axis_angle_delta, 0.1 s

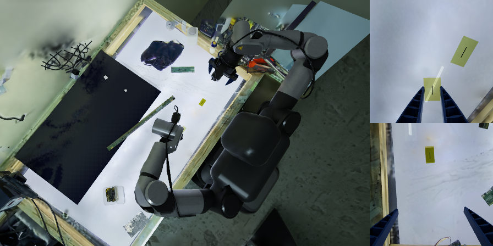R 301 -278 130, 0 30 -95, 100 0 0, 100. L 322 113 37, 2 1 -100, -93 -38 -2, 23. Camera 225 126 1114, 8 -11 -99, -81 -59 0

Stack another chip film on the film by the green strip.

right position: 0.0 0.0 0.0; rotation: -0.58 -0.77 -0.27 0.1; gripper: 10.1
left position: -1.6 -5.0 -0.4; rotation: -0.01 0.06 -1.00 16.5; gripper: 1.7
